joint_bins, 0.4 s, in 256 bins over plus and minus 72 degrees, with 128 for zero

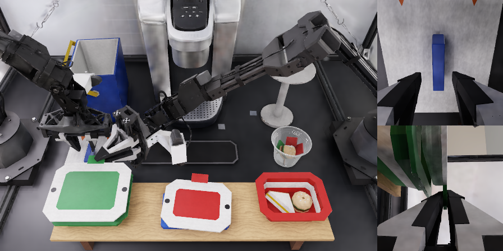R joints -5 49 -13 115 60 137, -102 185 147, -73 69 1, 1 0 100, 3. L joints -4 -14 56 0 48 -93, -16 256 66, 0 1 -100, 0 -100 -1, 30. Camera -497 0 668, 68 1 -74, 0 -100 -1

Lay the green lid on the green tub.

128 129 128 128 128 127 0 128 128 128 128 128 128 127
